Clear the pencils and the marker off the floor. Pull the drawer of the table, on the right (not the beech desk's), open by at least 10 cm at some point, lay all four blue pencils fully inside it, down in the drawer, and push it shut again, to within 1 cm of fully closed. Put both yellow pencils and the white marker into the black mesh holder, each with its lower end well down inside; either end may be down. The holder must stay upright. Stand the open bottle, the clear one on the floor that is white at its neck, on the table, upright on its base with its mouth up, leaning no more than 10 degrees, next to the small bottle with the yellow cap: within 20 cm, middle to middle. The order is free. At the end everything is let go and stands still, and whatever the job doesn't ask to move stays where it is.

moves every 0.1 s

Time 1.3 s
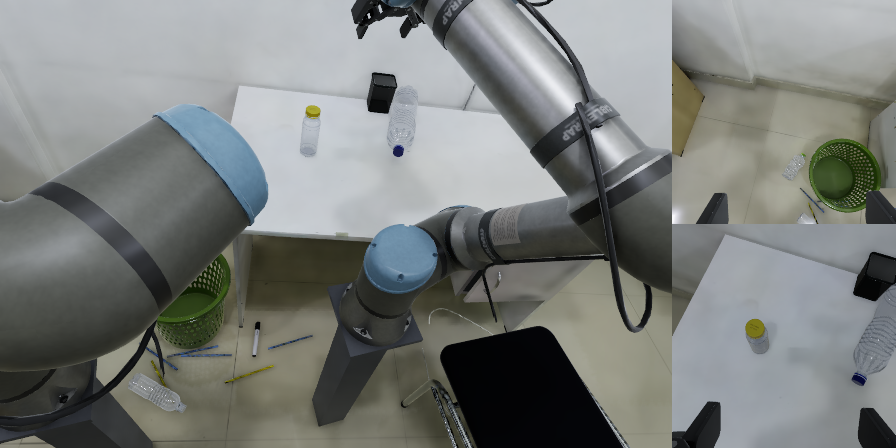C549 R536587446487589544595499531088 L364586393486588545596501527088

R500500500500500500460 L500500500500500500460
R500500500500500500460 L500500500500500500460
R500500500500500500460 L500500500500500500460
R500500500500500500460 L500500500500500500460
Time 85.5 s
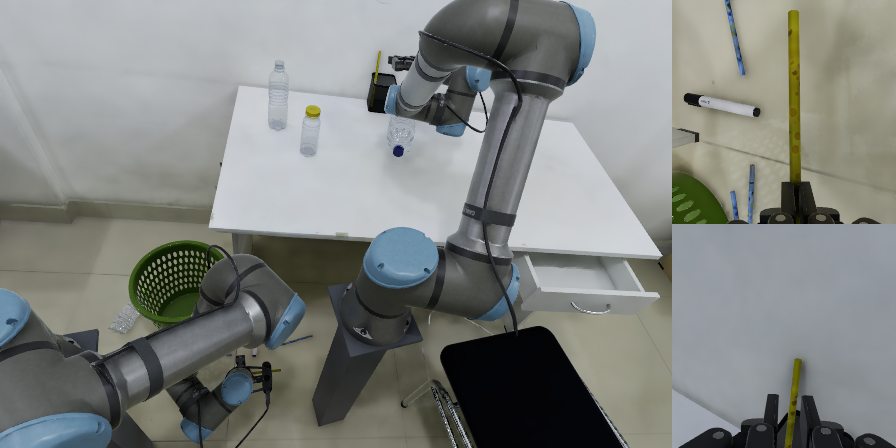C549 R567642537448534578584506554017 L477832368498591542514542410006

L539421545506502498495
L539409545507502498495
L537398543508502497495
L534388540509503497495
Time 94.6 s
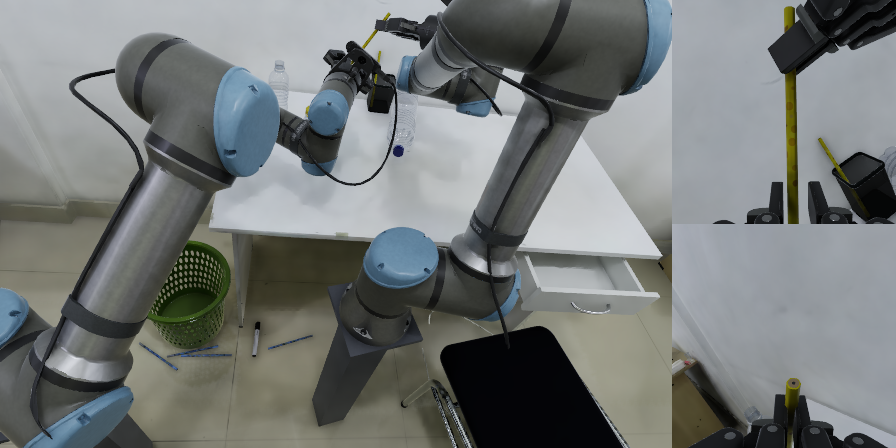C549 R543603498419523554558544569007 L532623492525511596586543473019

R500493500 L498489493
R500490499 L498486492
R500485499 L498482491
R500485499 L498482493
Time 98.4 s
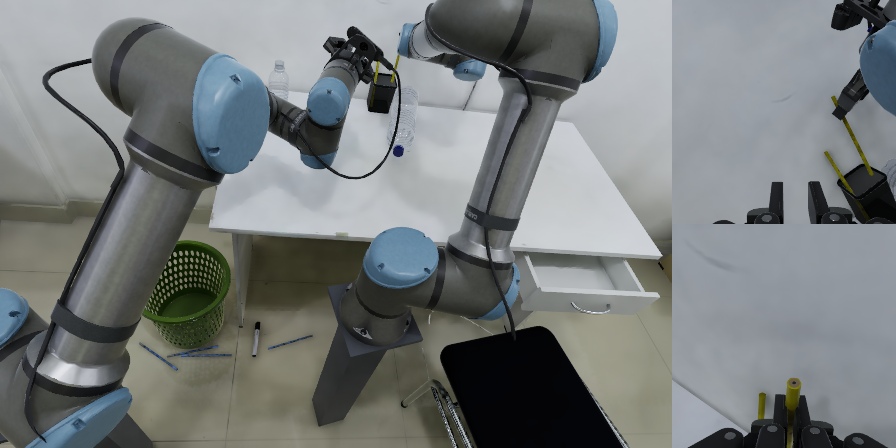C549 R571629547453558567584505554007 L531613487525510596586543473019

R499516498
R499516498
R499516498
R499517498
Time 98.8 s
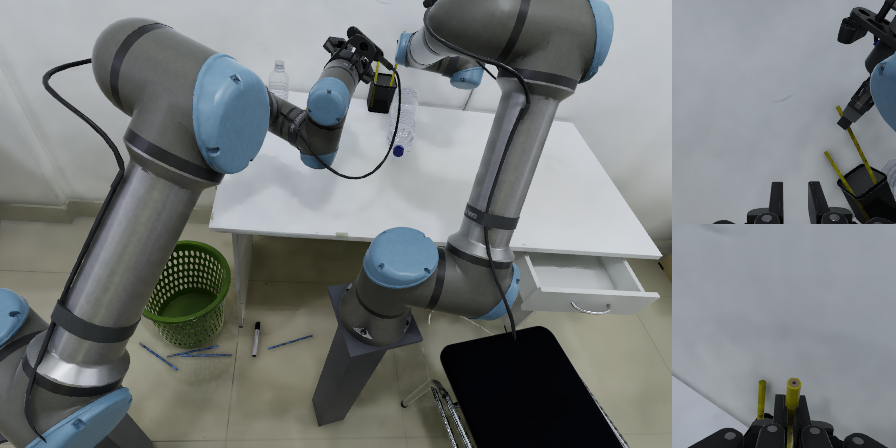C549 R571635546453558567584505554007 L531613487525510596586543473019

R500517498
R500517498
R499516498
R499516498
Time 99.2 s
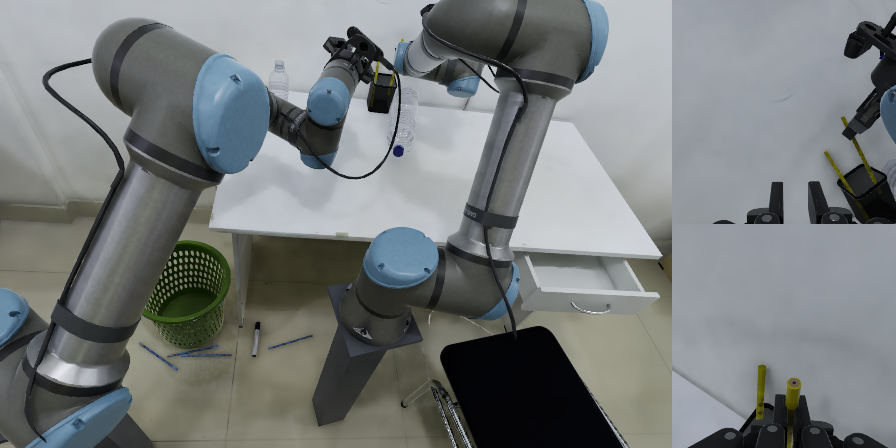C549 R571640546453558567584505554007 L531613487525510596586543473019

R499516498
R500516498
R500516498
R500515498
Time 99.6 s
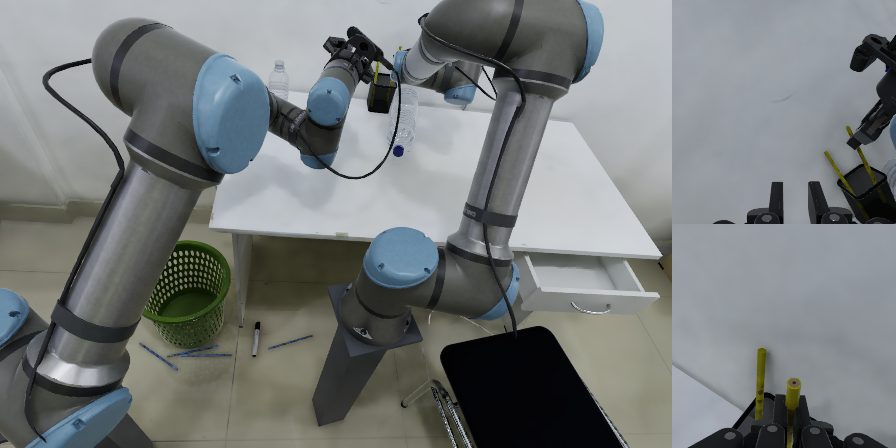C549 R571646545453558567584505554007 L531613487525510596586543473019

R499514498
R499511499
R500508499
R500504500500500500514
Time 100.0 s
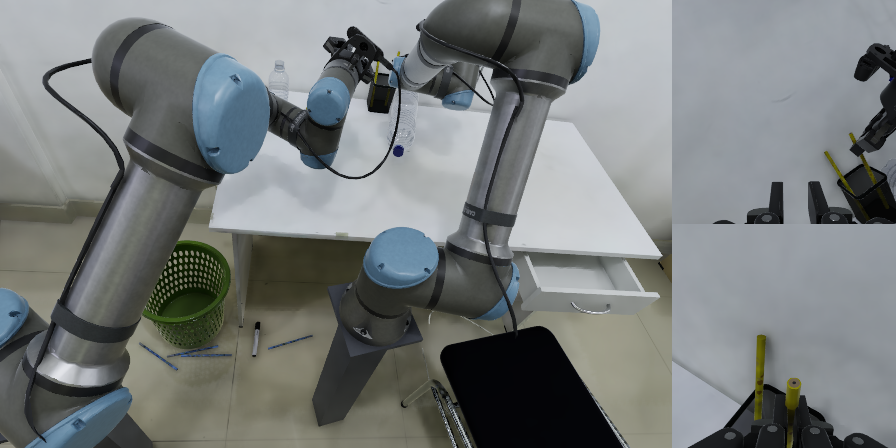C549 R571649545453558567584505554007 L531613487525510596586543473019

R500502499500500500511
R500502499500500500511
hold
R500501500
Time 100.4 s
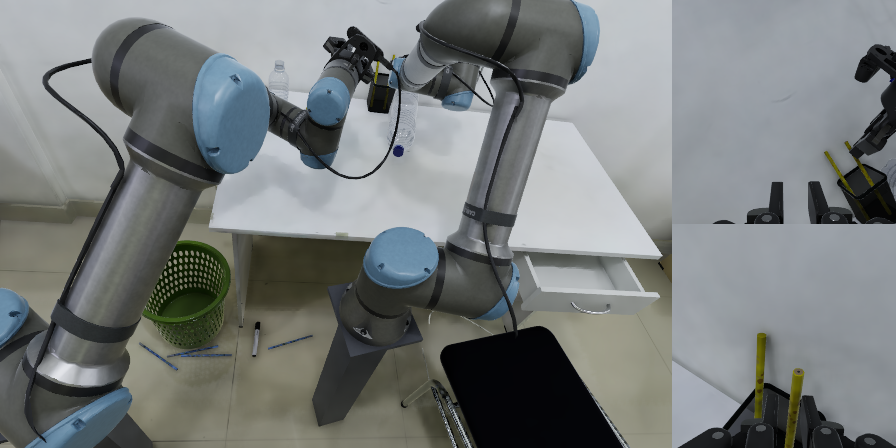C549 R571649545453558567584505554018 L531613487525510596586543473019

hold
R502500496
R505499492
R507499488
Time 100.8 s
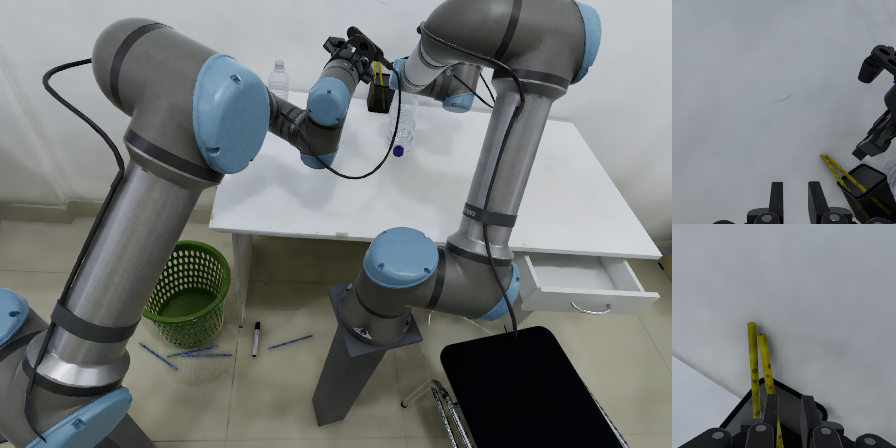C549 R572650543453558567584505554018 L531613487525510596586543473019

R508497489
R505497492
R505497493
R505497493
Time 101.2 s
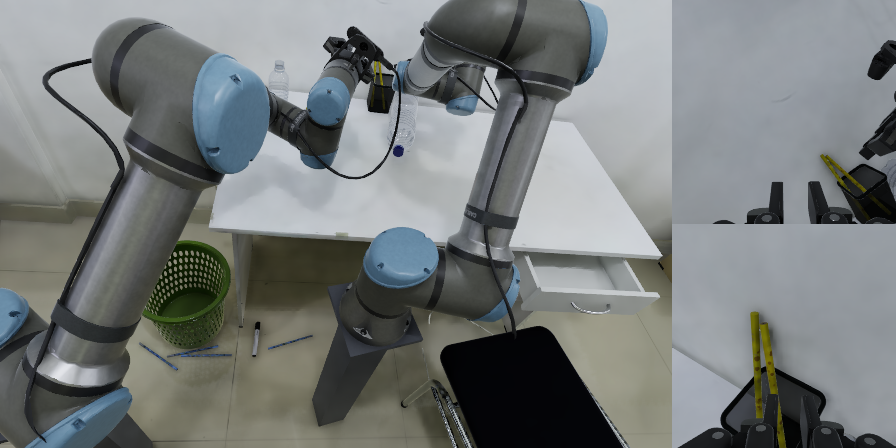C549 R574650540453558567584505554018 L531613487525510596586543473019

R506497492
R506494492
R506493491
R505488493
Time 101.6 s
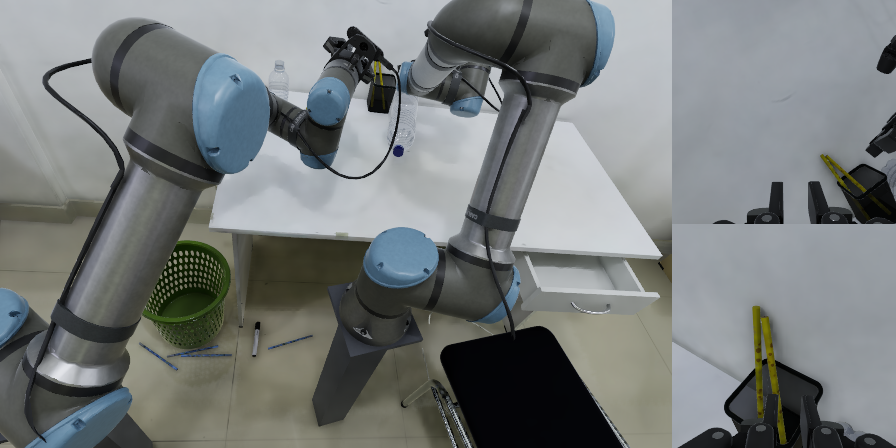C549 R576648537453558567584505554018 L531613487525510596586543473019

R503486495
R502484497
R502485498
R501490499
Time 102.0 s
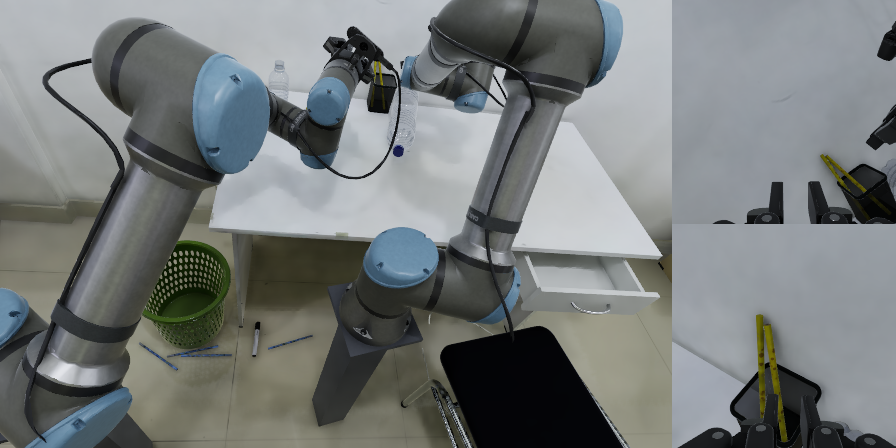C549 R576644536453558567584505554018 L531613487525510596586543473019

R501494500
R500497501
R500497501
R500497501
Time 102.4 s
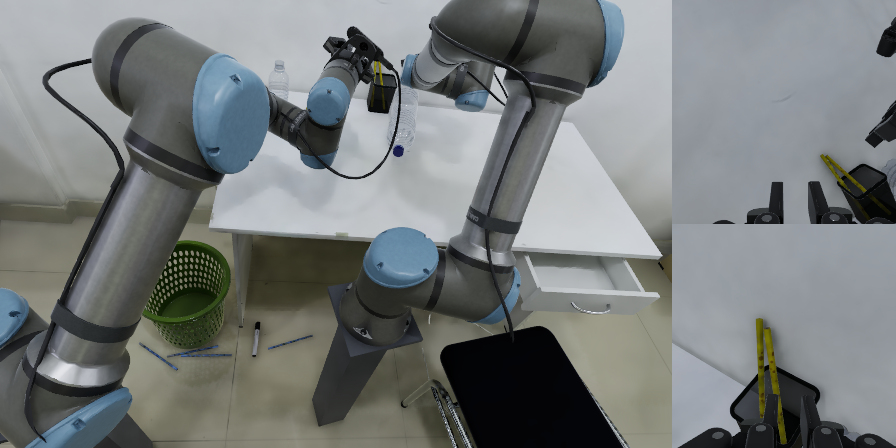C549 R577643536453558567584505554018 L531613487525510596586543473019

hold
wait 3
L501505496
L503519486498502499500
L505540469496503497500
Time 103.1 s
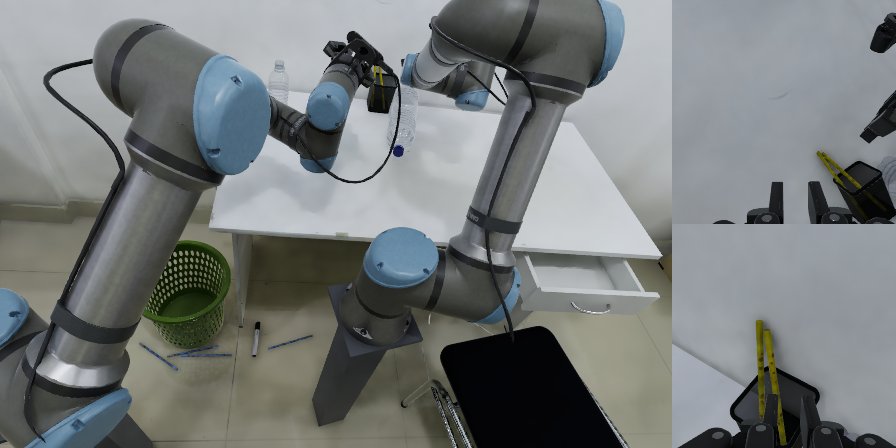C549 R577643536453558567584505554018 L531615486525510596586543473019

L506561451493505495500
L504573434492505494500
L499582419490506493500
L493583406489506493500
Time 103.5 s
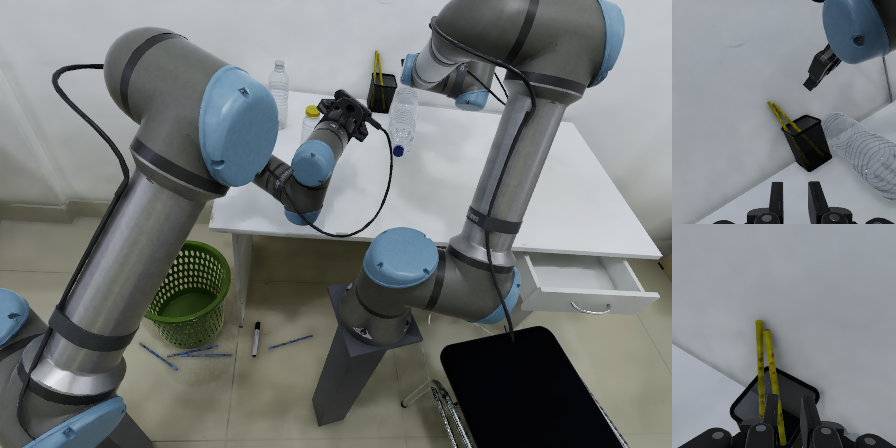C549 R577643536453558567584505554018 L532643460533519592587532462019

L486579396487506492500
L479571390486506493500
L471560389486506493500
L466548392487505494500
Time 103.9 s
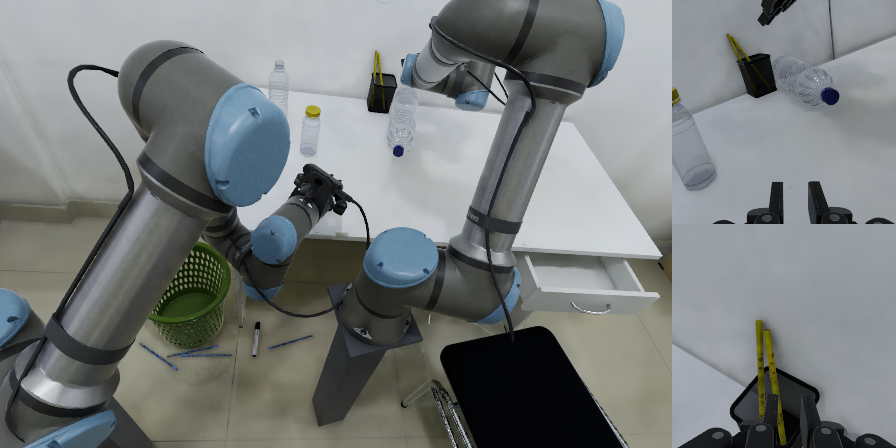C549 R577643536453558567584505554018 L524667420542530585586517451019

L463535400488504494500
L465524411489504495500
L468514427490503496500
L475508445493502498500
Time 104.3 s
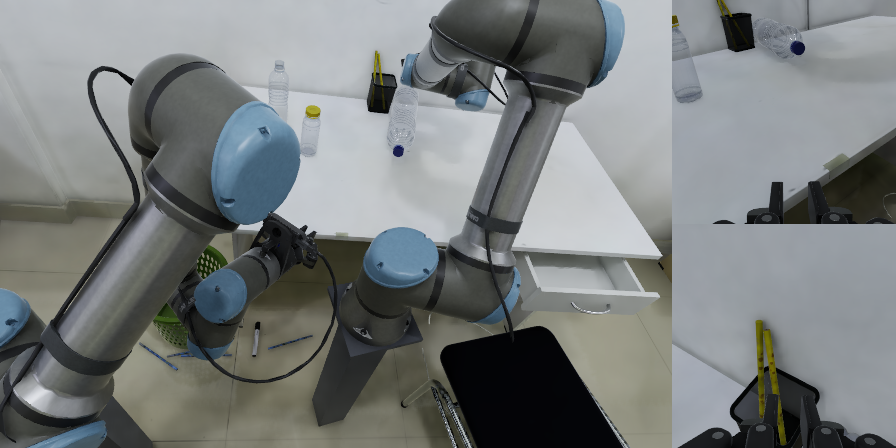C549 R577643536453558567584505554018 L511676390548539579584505446019

L483503467495501499500
L492500486
L498500497
hold
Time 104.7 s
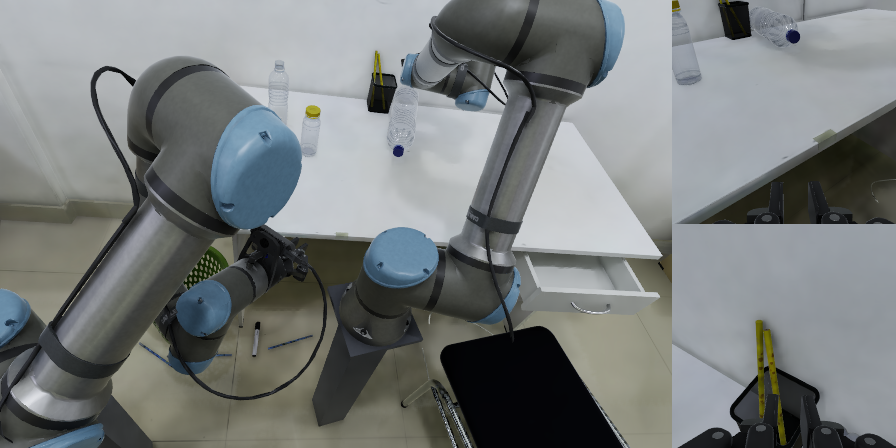C549 R577643536453558567584505554018 L508676384549541577584503445019

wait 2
L501503502
L505514508499498499500
L509533516496496499500
L514553524493494500500
L516571529491493500500
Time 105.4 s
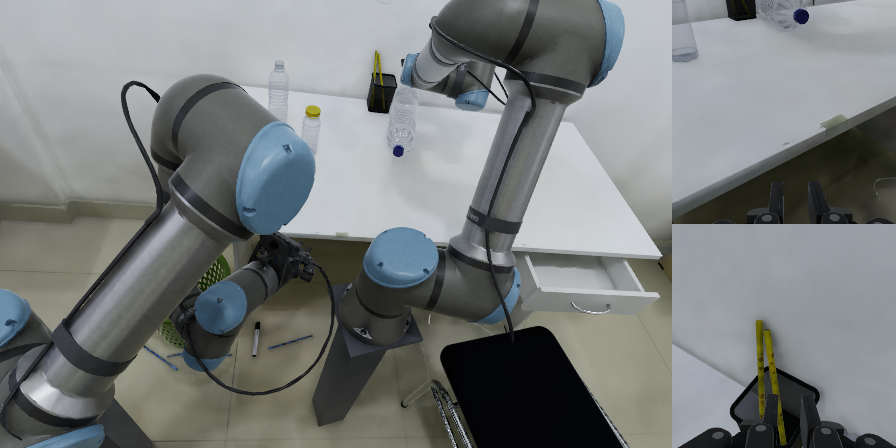C549 R577643536453558567584505554018 L512689390545545577586500449019

L516588532490491500500
L513603532489489500500
L509617529489488500500
L502628525489487500500
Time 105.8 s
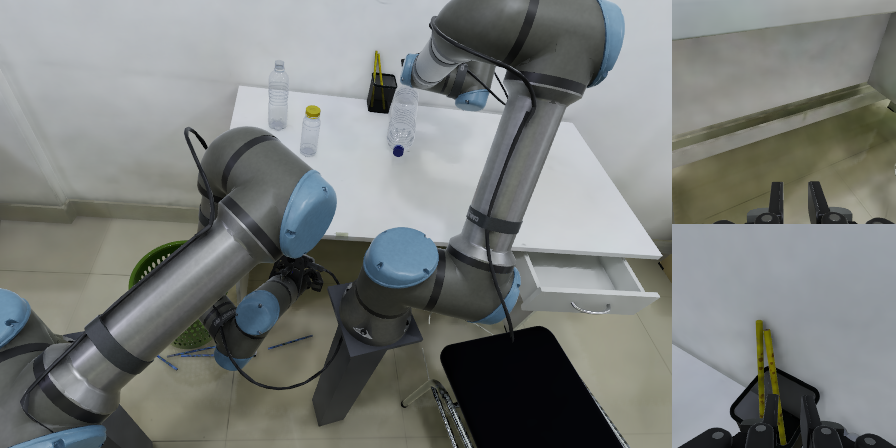C549 R577643536453558567584505554018 L517726401535555576592493462019

L494637518488486500500
L486641510488485501500
L478642501489485501500
L469640493490485501500
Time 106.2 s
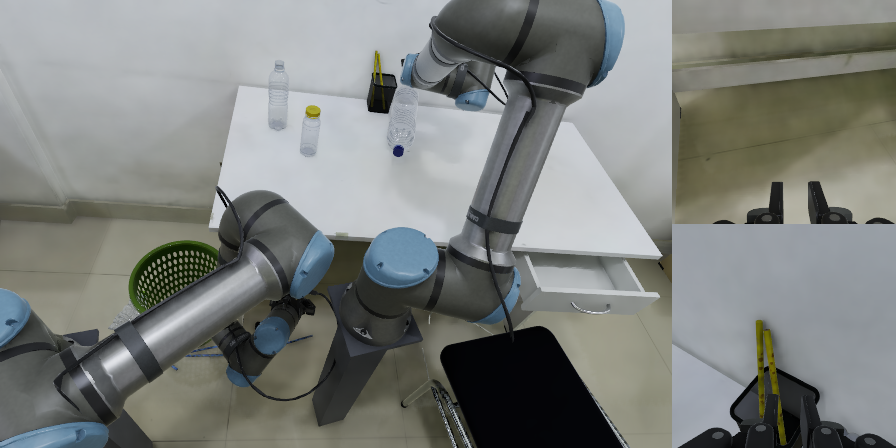C549 R577643536453558567584505554018 L512777405521565573598490481019

L462634484491486501500
L456624477491486501500
L454612472493487502500
L453598470494488502500
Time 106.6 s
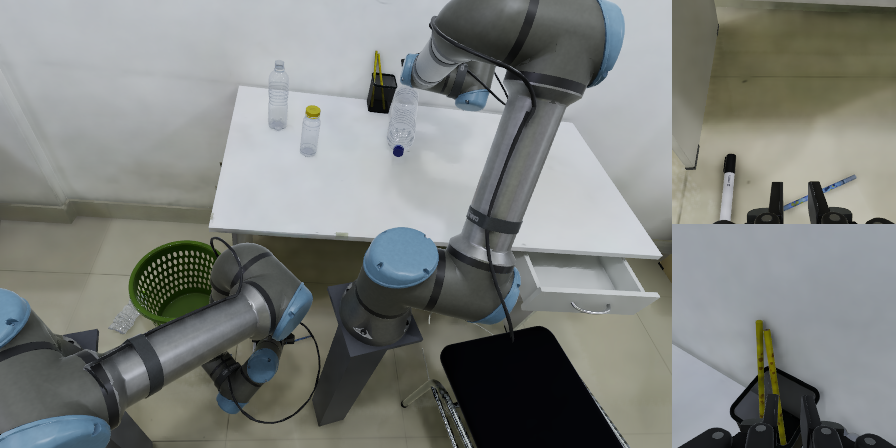C549 R577643536453558567584505554018 L497820397508573568600490499019

L456583470495489502500
L462566472495491501500
L470548478497493501500
L480529486498496501500
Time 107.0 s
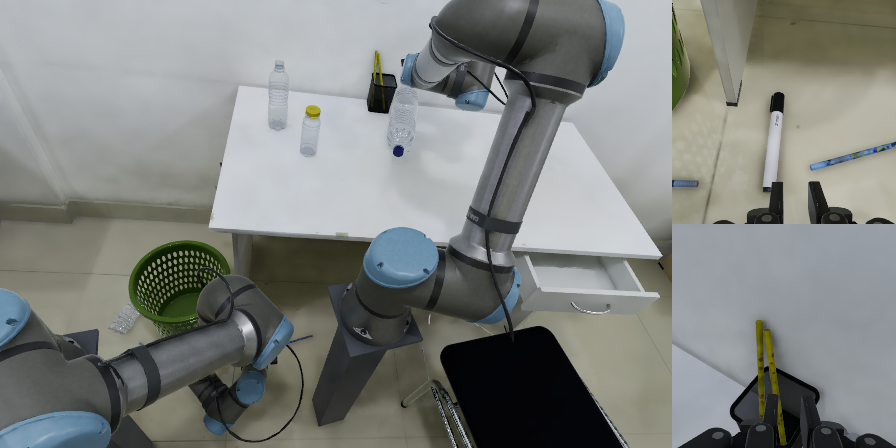C549 R577643536453558567584505554018 L486842389501576565599492509019

L490513493
L496504497
L498502498
L499502499
L499501499
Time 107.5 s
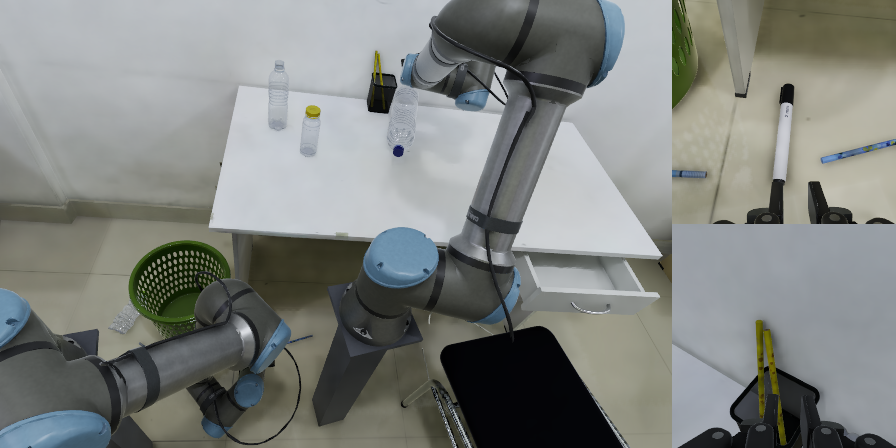C549 R577643536453558567584505554018 L483845387499576565599492511019

hold
L499501499
L499500499
hold
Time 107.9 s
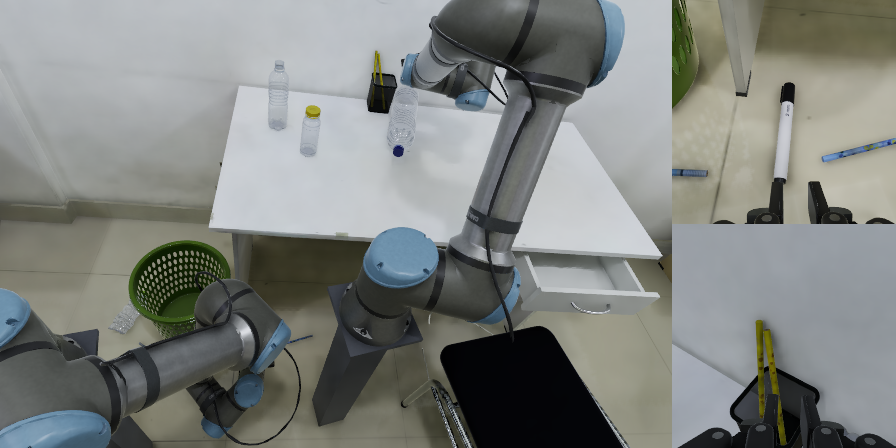C549 R577643536453558567584505554018 L483845387499577564599492511019

hold
L500505507500501501500
L500515525500503502500
L498527547500506504500
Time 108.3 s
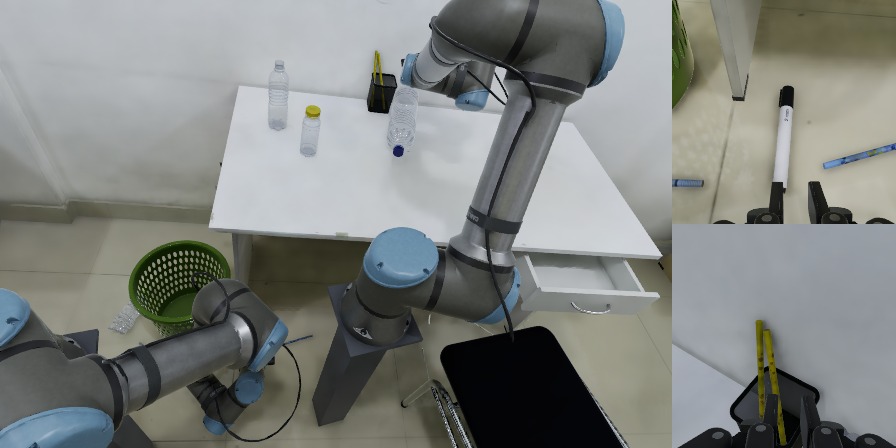C549 R577643536453558567584505554018 L483848392499576564599494508019

L494532560499507505500
L491528559500507506500
L491519543500505504500
L495509520500502502500
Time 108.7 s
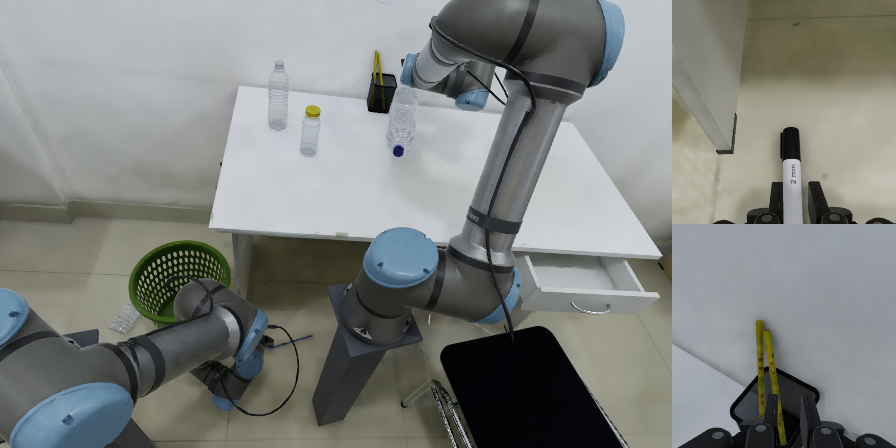C549 R577643536453558567584505554018 L481857411500576565600500501019

L498503504
hold
L501499501
L501499502
L501499501
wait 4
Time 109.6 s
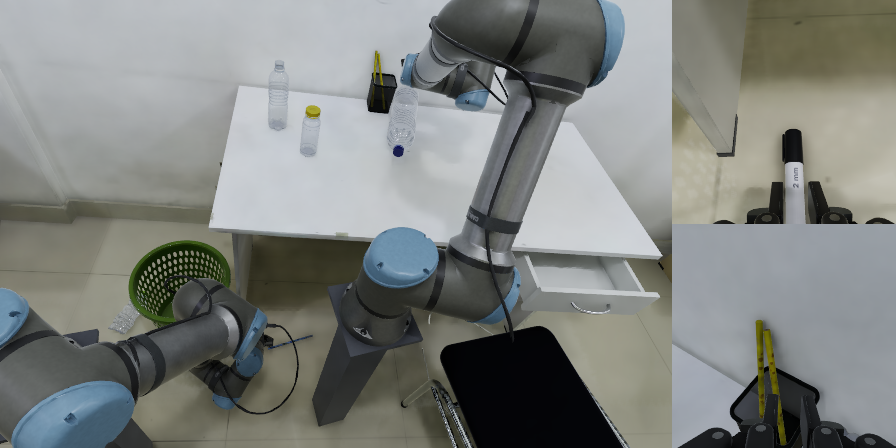C549 R577643536453558567584505554018 L480857411499577564600500501019

L500504503500500500511
L501509505500499500511
L500514507500499500511
L499515505
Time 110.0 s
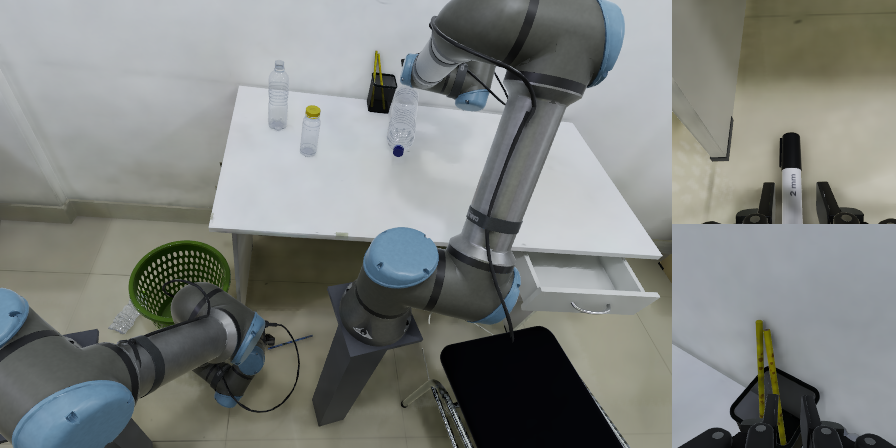C549 R577643536453558567584505554018 L481860414499577564600500502030

L498511503
L499510503
L498510502
L499510503
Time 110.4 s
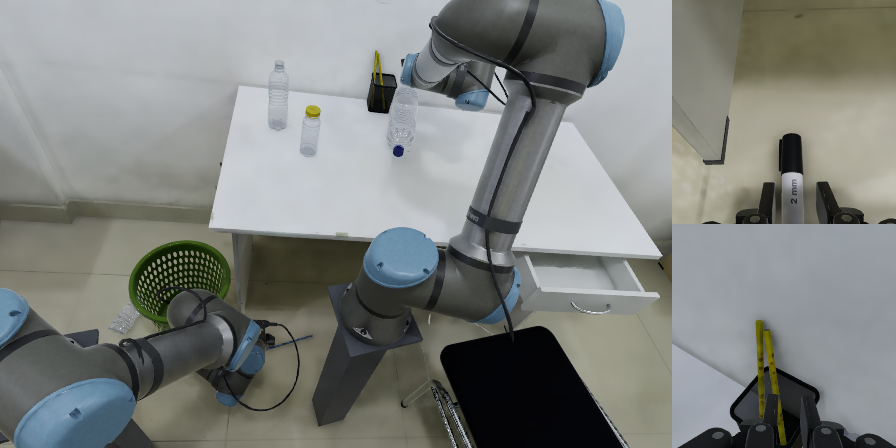C549 R577643536453558567584505554018 L481863416499577564600500502030

L498509502
L499509502
L498507501
L499505500
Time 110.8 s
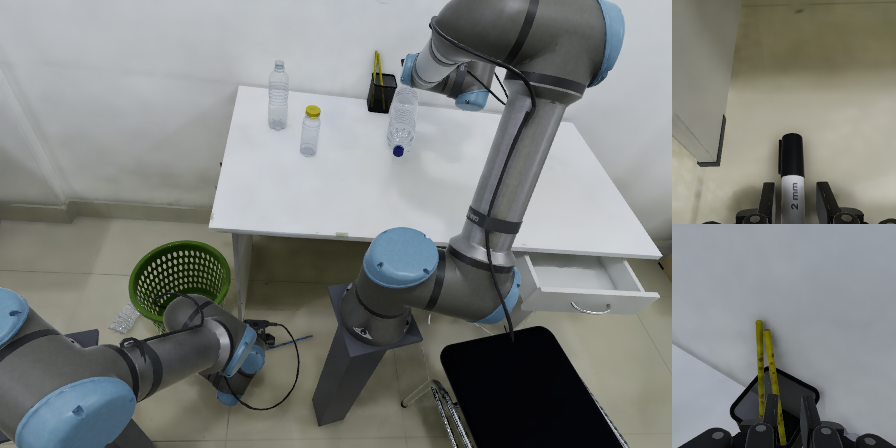C549 R577643536453558567584505554018 L481866417499577564600500502030

L498504499
L499504499500499500470
L498503498500499500470
L499501498500500500471
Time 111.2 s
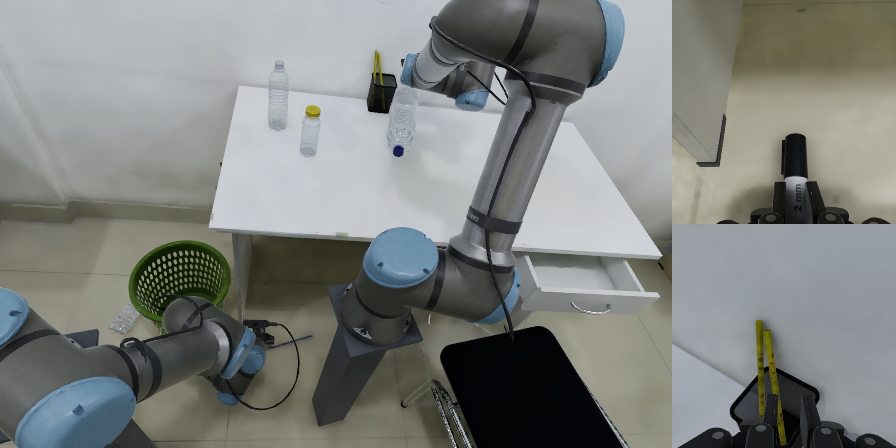C549 R577643536453558567584505554018 L481866417498576564600500503016

L499501498500500501485
L499501498500500500485
L499501499500500500485
L499498498
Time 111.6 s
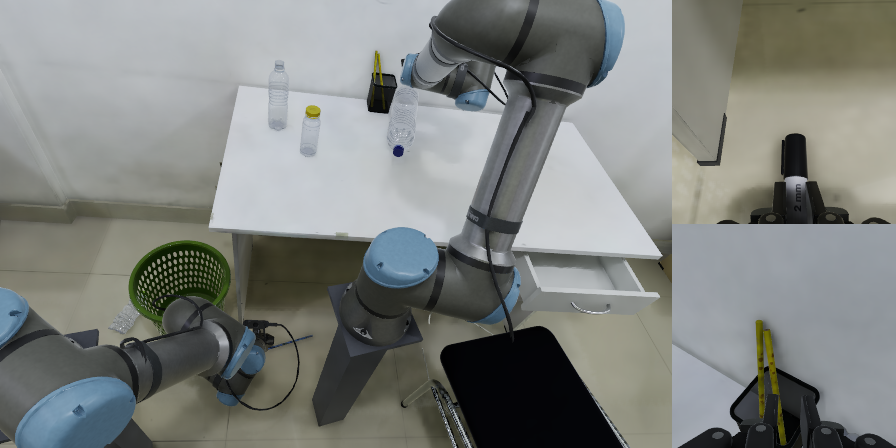C549 R577643536453558567584505554018 L481866417498576565600500503016

L499495499
L499491500
L501487502
L501486502
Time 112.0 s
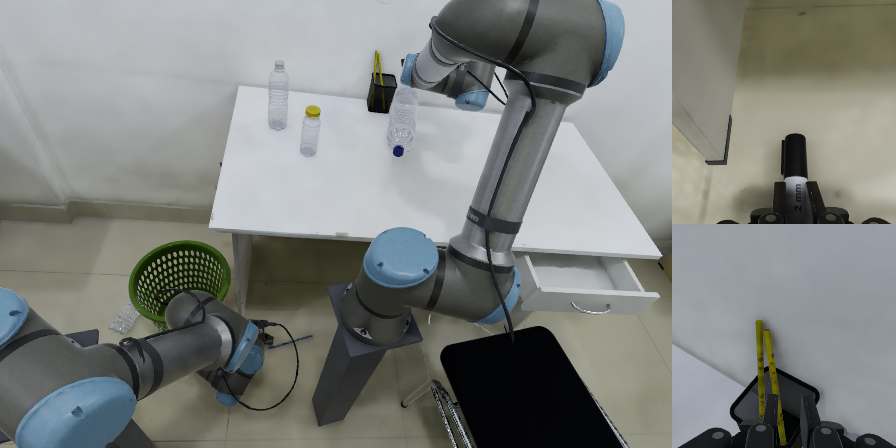C549 R577643536453558567584505554018 L480864416498577564600500502016

L502486502
L502491502
L502495502
L501498502
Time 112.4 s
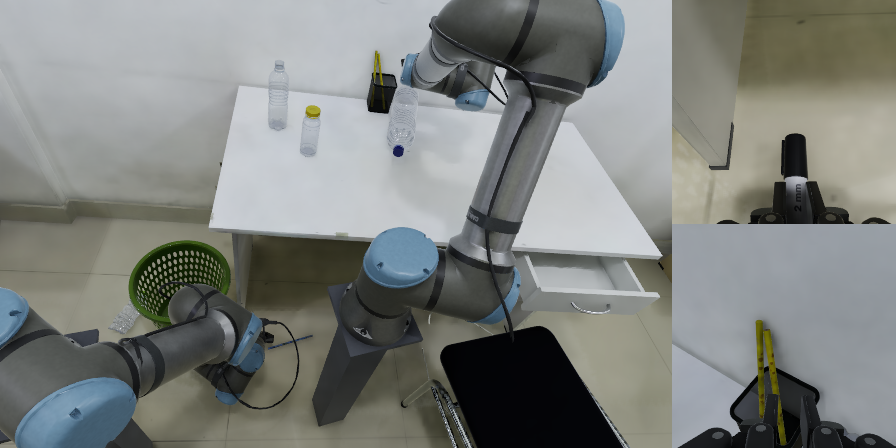C549 R577643536453558567584505554018 L480861416498577564600500502016

L501498502
L501498502
L501499501
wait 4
L505492492500498503490
L516471471502495509490
